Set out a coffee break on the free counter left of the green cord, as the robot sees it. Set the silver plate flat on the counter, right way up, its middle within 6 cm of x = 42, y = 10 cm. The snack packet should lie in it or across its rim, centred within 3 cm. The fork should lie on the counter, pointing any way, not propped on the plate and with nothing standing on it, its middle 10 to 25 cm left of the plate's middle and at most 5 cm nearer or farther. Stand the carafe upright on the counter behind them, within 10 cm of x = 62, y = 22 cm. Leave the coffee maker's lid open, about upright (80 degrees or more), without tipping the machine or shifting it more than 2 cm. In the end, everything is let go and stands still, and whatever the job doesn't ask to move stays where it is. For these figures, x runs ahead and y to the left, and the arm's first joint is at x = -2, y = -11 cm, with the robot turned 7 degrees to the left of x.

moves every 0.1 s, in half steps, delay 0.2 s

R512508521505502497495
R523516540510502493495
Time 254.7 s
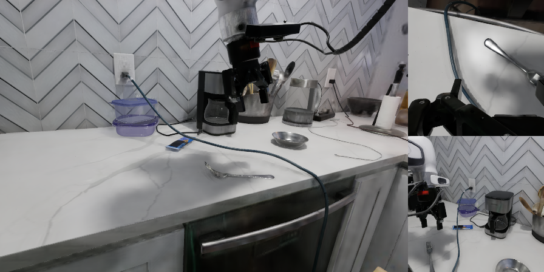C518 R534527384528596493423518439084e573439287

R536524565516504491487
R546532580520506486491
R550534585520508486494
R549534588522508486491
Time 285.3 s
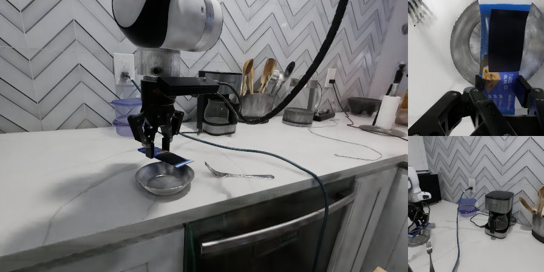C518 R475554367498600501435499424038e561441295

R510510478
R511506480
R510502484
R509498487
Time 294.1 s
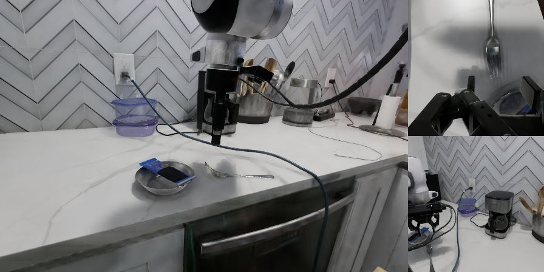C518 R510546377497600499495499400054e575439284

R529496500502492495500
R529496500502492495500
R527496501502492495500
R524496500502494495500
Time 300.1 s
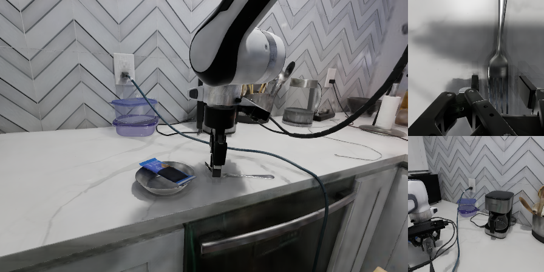C518 R511567376500600500503500400045e570439292

R500500500500498500467
R500500500500498500476
R500500500500498500477
R500500500500498500477
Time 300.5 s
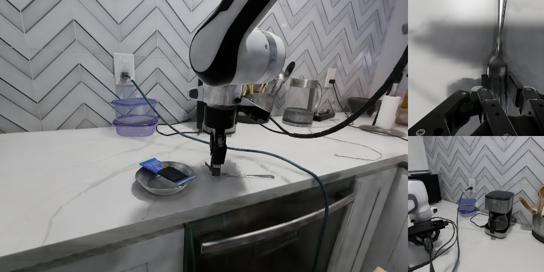C518 R511567376500600500503500400023e570439292

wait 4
R493478499500508500490
R488456497500516500490
R465432492500532500490
R447412485500544500490
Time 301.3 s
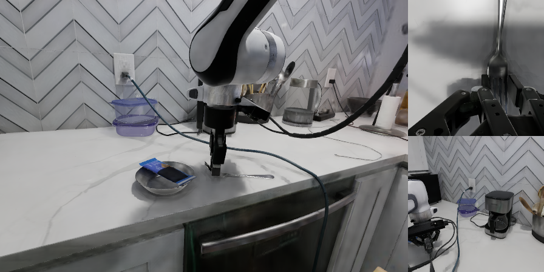C518 R510566376500600500503500400023e570439291

R428416478497550499490
R419428473497550499490
R432450476497542497490
R430468477497542497490
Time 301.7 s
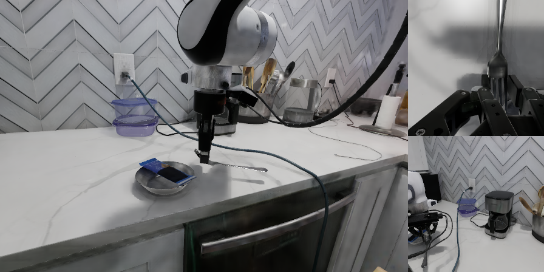C518 R502557375499600502485501401023e570439289

R426480479496544495490
R425486481494542496490
R417492483494542496490
R411496484494542496490
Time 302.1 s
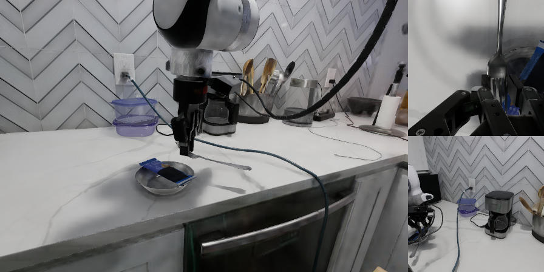C518 R491552371498600503467502406023e568439289

R411498484494542496490
R408500483495542494490
R407500483495542494490
R410500486497542493490
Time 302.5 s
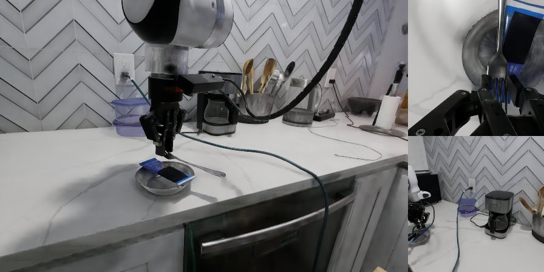C518 R478551367497600502451500413023e563440293

R410502491497542493490
R410502491498542492490
R413504492498540492490
R411508493498540492490
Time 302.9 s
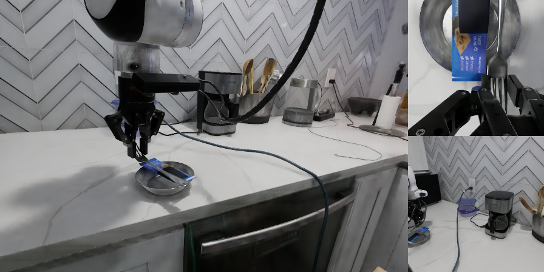C518 R463552363496600500435498424023e557442298

R411512493498540492490
R419512495499536489490
R428524498499532489490
R438530500500528491490
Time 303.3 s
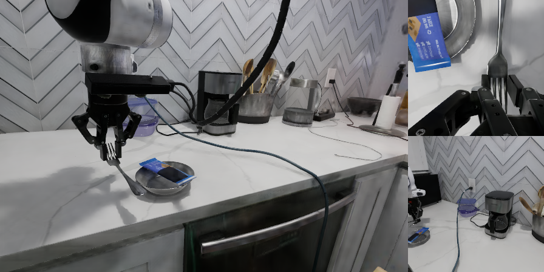C518 R449553360496600500423497436023e550445303

R451530503500522491490
R466532507500516491490
R477530508501512493490
R485528511503510492490
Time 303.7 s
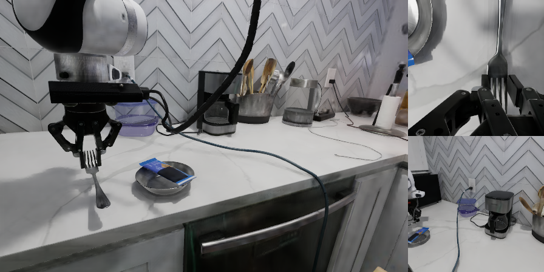C518 R440558357497600499417497445023e543449308

R490524511504508494490
R492520512504506494490
R492518512505506496490
R493516514505506496490
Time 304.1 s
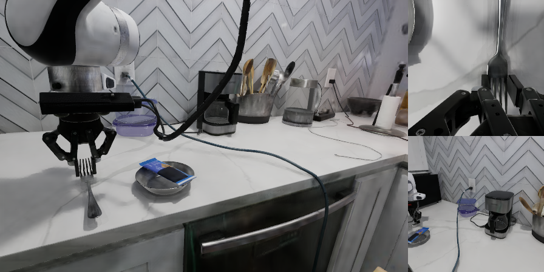C518 R437563357499600498416498446023e539452310

R495512513505506496490
R497512512505506496490
R497512512505506497490
R497508512505506497490
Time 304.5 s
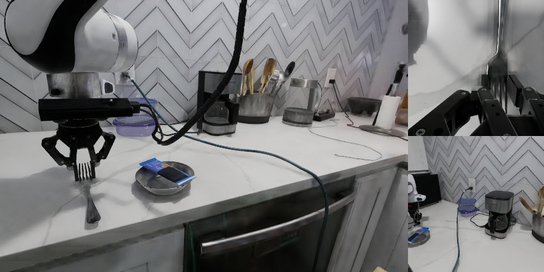C518 R437565357499600498416498446023e538453311

R500506513505506497490
R501502513505506496490
R503500512505506496490
R503500512505506496490
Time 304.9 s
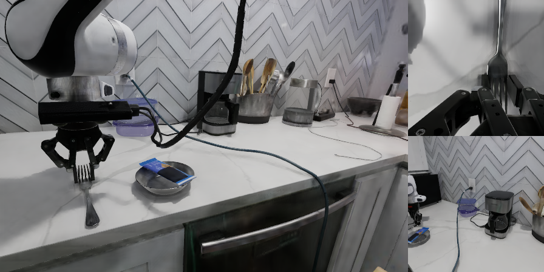C518 R436566357498600498416498446023e537453312

R503500512505506496490
R502500510503506497490
R502500508
R502500504
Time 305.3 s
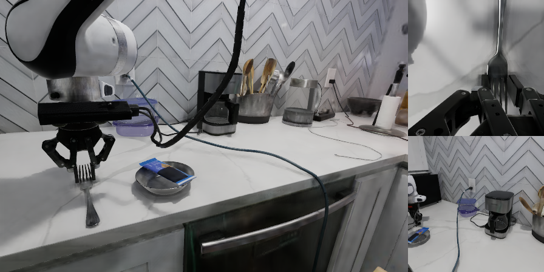C518 R436566358499600499415499447023e537454312

hold
hold
hold
hold
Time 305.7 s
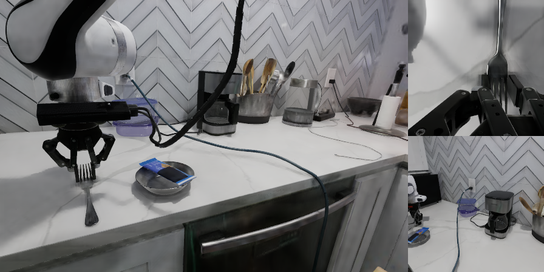C518 R436566359499600500414500449023e537454312

hold
hold
hold
R500500500500500500519
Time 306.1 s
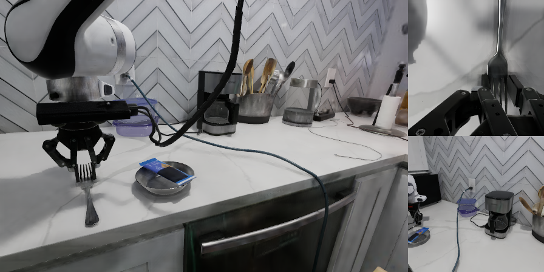C518 R436566358500600500414500449023e537454312

R500500500500500500519
R500500500500500500519
R500500500500500500511
hold
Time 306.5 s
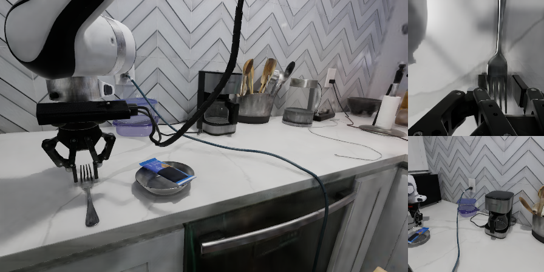C518 R436566358500600500414500449036e537454312

hold
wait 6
R500476500
R500450500
R512414512503500501500
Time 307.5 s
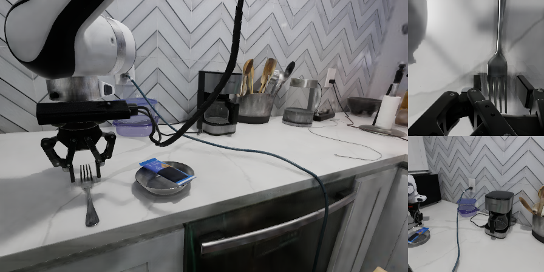C518 R436566358500600500414500449042e537454312

R528384522506500504500
R549396539507498506495
R567420551510498507495
R579448556509496509500
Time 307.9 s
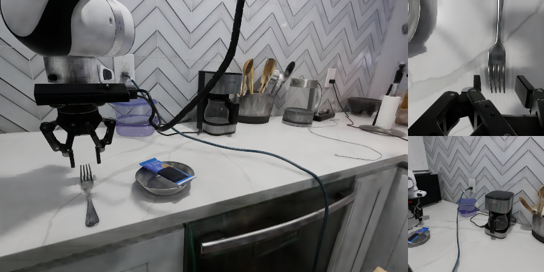C518 R437556361500600502414501450042e539452310

R569478539505494506500
R566484538506494508500
R564484539509494511500
R568480548510494513500
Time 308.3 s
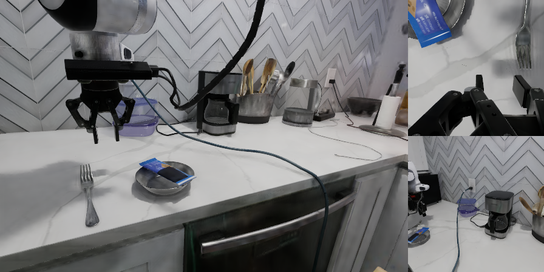C518 R446547371499600507413502451037e546448307

R558482535509494511500
R561480538509494511493
R562478540509494511493
R568476548512492512495
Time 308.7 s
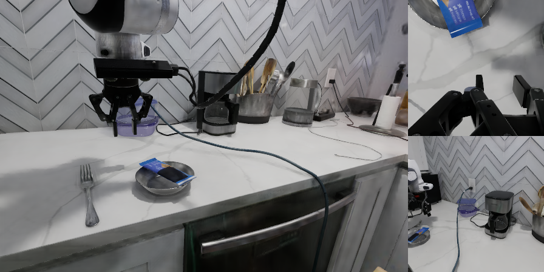C518 R454545378496599511413502451036e551445305

R556480536509494511500
R559480537509494511500
R560478539509494511500
R568476548512492512500
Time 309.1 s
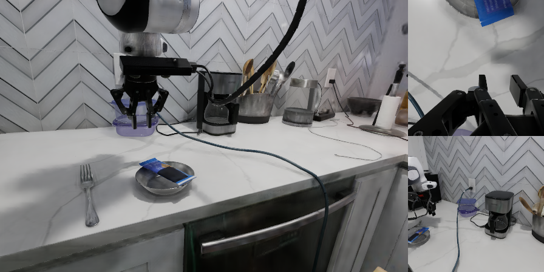C518 R462541386494599516413502451030e555443303

R553482535509494511500
R556482536509494511494
R557480538510494513494
R566476547513492514495
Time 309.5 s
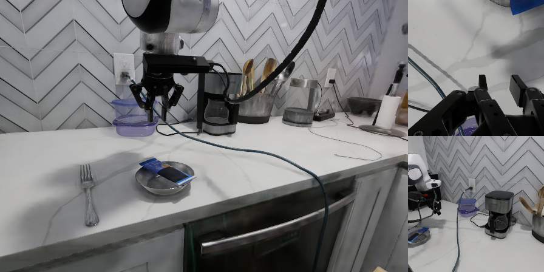C518 R470538395491597521413502451029e559442301

R553480535509494511500
R557480538509494511500
R556478540511494510500
R564476548512494512500
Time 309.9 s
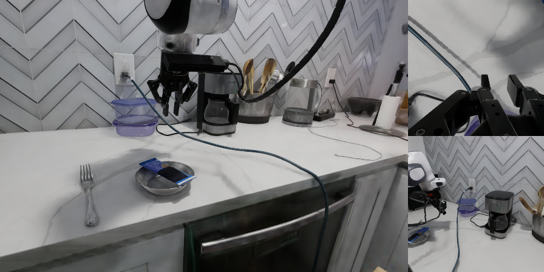C518 R478535402488596525413502451024e562441299

R552482536511494510500
R554480537511494510493
R556478540514494511493
R562474549514494511495
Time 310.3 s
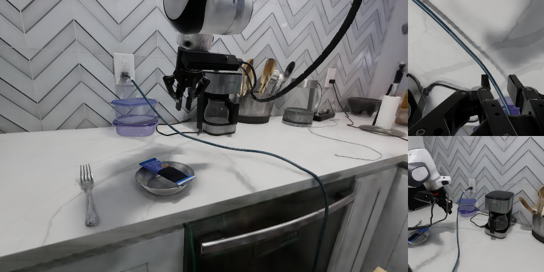C518 R486532410485594529413501451023e565441299

R552480536511494510500
R555480539511494510500
R555478543513494509500
R563474550516494510500
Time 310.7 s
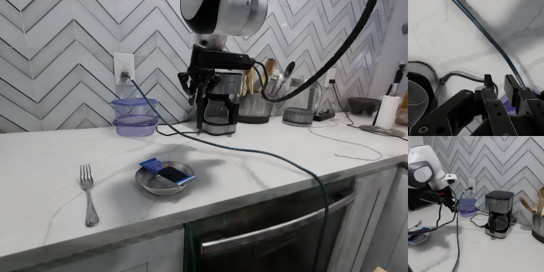C518 R494529418482593533413501451016e567440298

R551480538513494509500
R553480539513494509493
R557478542513494509493
R564474552516494510495
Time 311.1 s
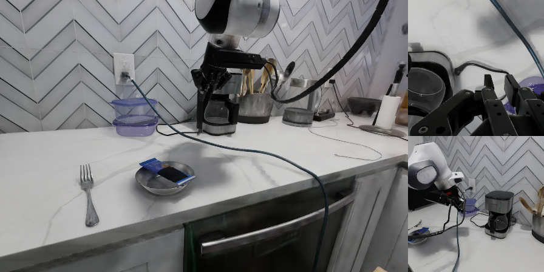C518 R502527426479590537413500450015e568440299

R552478542514494507500
R554476546514496507500
R554474550515496509500
R561470560518496510500
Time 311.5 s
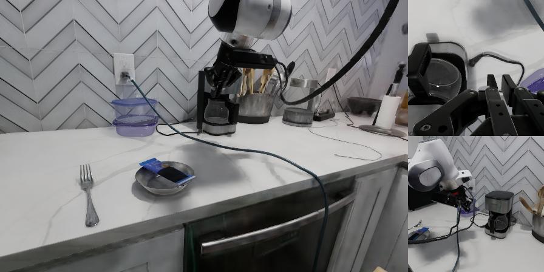C518 R510524433475588541414499450009e569440299

R549476550514496507500
R552478555516496506494
R551478563516496506494
R549482563516496506500
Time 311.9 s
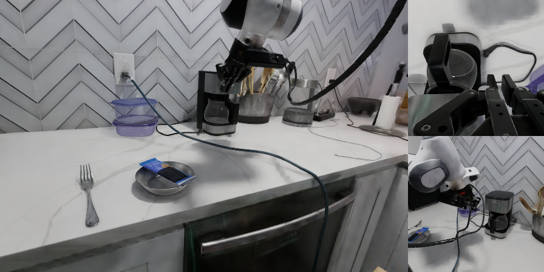C518 R518520439472585545414498450009e570440300

R551482563515496504500
R546484558514498502500
R540486554514498502500
R532488545512498503497
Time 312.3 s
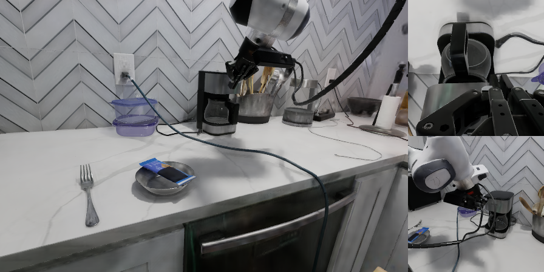C518 R525517446469582549414498449003e571441302

R527490540512498501497
R525492535510498502497
R524492533509498500500
R521494526509498500500
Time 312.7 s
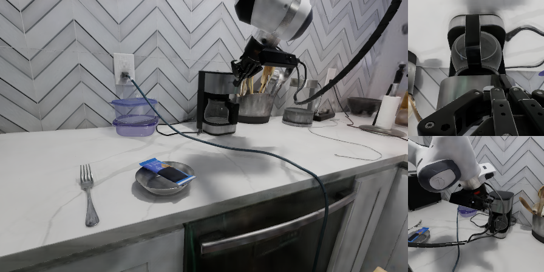C518 R529516451468580551414498449000e570441304

R521496526509498500500
R520496524509498500500
R523494527509498500500
R523494527509500500500
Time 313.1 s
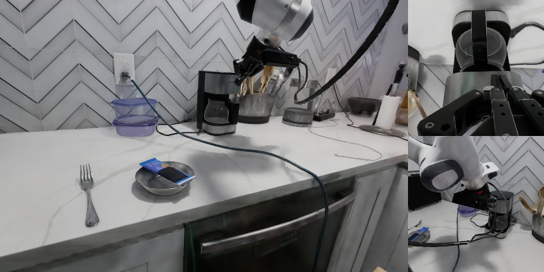C518 R531515453467579552414498448000e570441305

R521496521509500500500
R516498517506500499500
R514500516506498499500
R511498515506498499500
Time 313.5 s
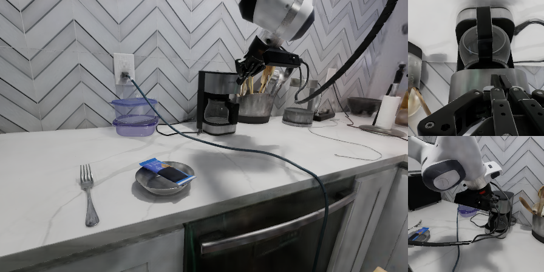C518 R532514454466578553414498448000e570442306

R513500514506498499500
R512500512
R506500508
hold
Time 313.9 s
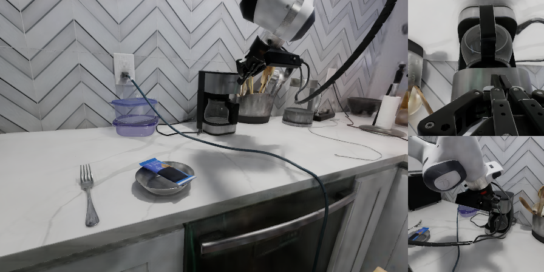C518 R533514455466577553415499448000e570442307

R496498500
R496498500
hold
hold
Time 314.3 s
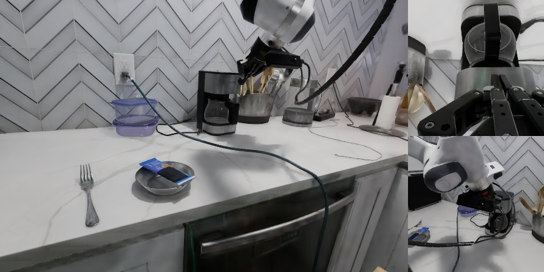C518 R534514456466577555415500448000e570442307

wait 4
R490502507
R482506517
R474508525
R471510533
R475500531500504500500
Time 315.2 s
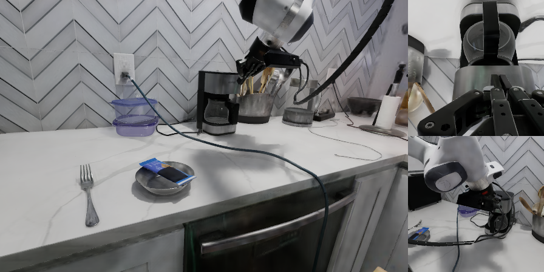C518 R533514457466577555415500447000e569442308

R479488527
R488474517
R493466508
R496462502
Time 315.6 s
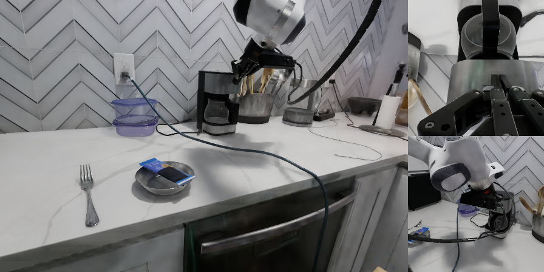C518 R529514461466576555415500447000e567443311

R497462497
R495456498496504500500
R495444503
R488422517499506503500
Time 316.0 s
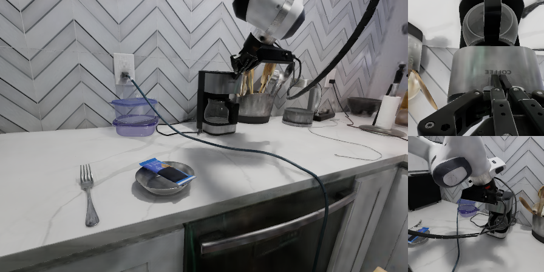C518 R529510463466575556415501447000e567444312

R483410525502506504500
R474406543502508504500
R467410557502508504500
R460424576502510504500
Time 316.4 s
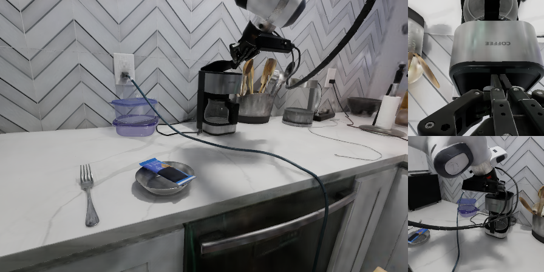C518 R527499466465573559414501448000e567444312

R453436590502510504500
R449454596503512501500
R451468595503512501500
R460480580500510500500
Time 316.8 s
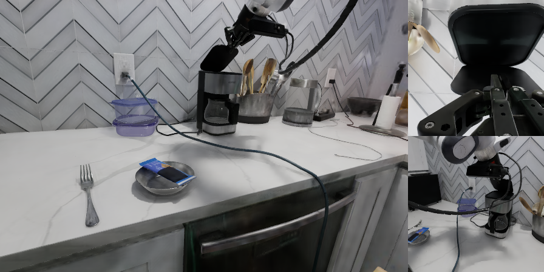C518 R521485475464570562413500451000e565446318

R464488569500508500500
R472490559500508500500
R478490552500508500500
R485492540499508498500
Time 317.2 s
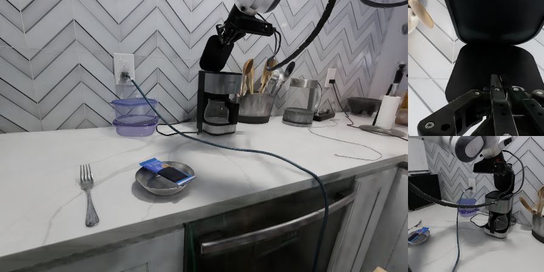C518 R515482485465567565412499453000e560452327

R489496534499508498500
R493498528497508497500
R494498525497506497500
R495498522497506497500
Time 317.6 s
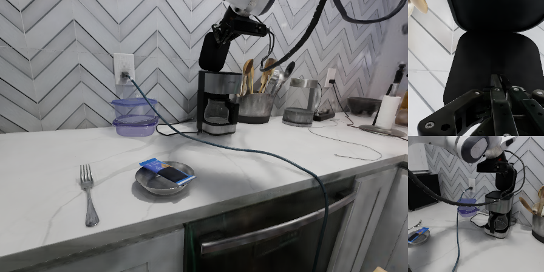C518 R511481491465565567411499454000e558457333

R498500519497506497500
R497500517497506497500
R497502517497506497500
R499502512497506497500
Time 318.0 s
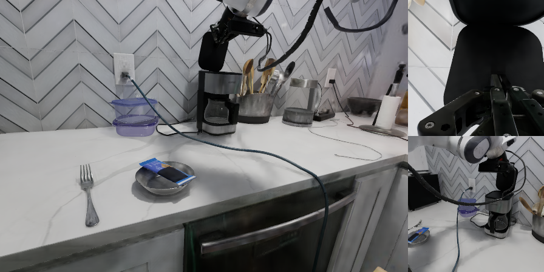C518 R510480494465565568411499455000e557459336

R502502508497506497500
R503502503497506497500
R504502500495506498500
R504502500495506498500
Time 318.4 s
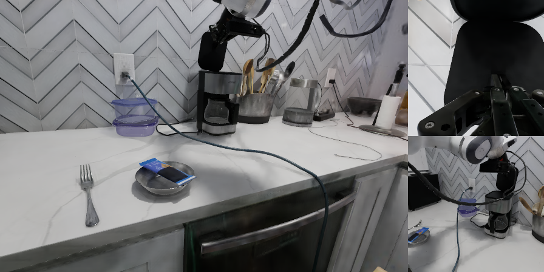C518 R509480496465564568411499455000e556461338

R504502500495506498500
R504502498497504497500
hold
hold
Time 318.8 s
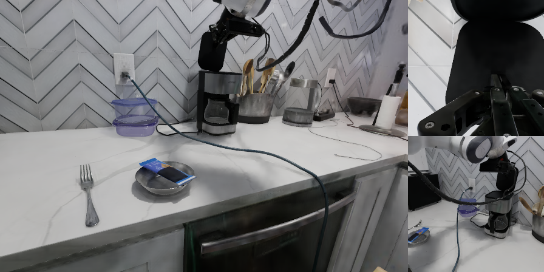C518 R510480496466565568410499456000e556461338

hold
hold
hold
hold
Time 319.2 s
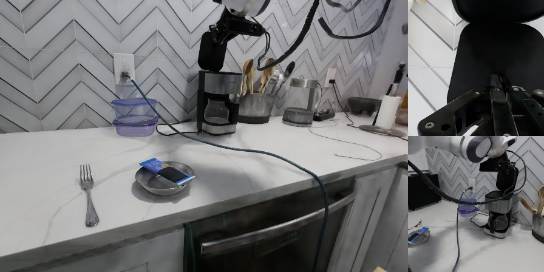C518 R510481496467566568410499457000e556462338

hold
hold
R512508479497498499514
R525516458495498498507
R539522431493496494519
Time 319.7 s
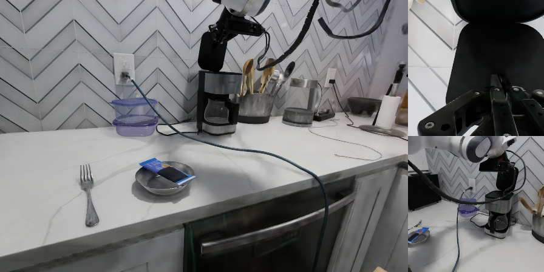C518 R510481496468566568410500457002e556461338

R549524409490492493510
R552524393492490493512
R539516407496490495500
R539520403496490495514
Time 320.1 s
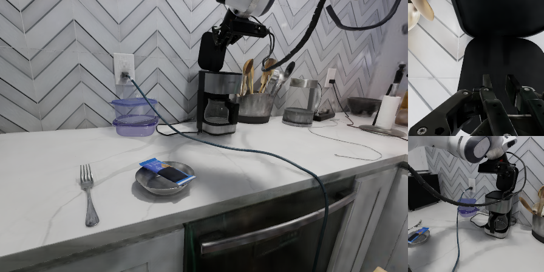C518 R514484491469569565409499458021e558458334

R538524401496490495514
R542530395495488494512
R532524411497490495500
R535526409497490495517
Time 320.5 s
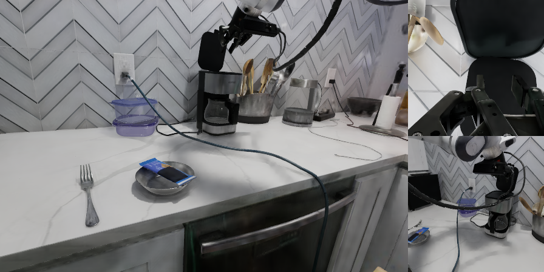C518 R521486481469572561410499456035e562451325

R538532406497488493517
R543538401497488493513
R534530416497490495500
R535536418497488495513
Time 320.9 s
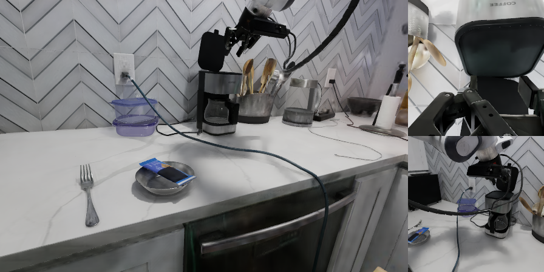C518 R526490471469576557412499453052e565446317

R535546418497488493514
R538558414494486492511
R529546429497488495500
R525556440497488495500
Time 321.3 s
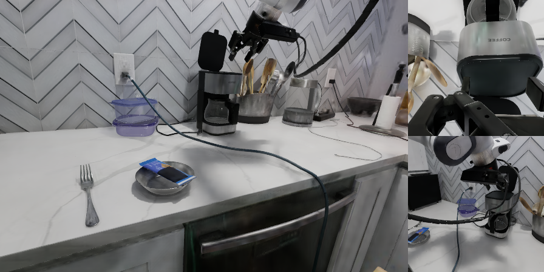C518 R531496462469579553413499451066e569443310

R521566449497488493500
R519580454495488494500
R513562466498490496500
R509564476500490496500
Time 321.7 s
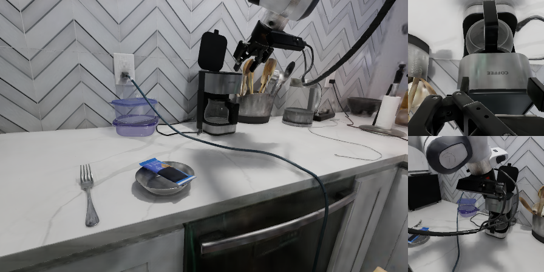C518 R535506455470582548415499448067e571442307

R503570488501488497500
R502584495499488498500
R501568502501490497500
R497572512501492497500
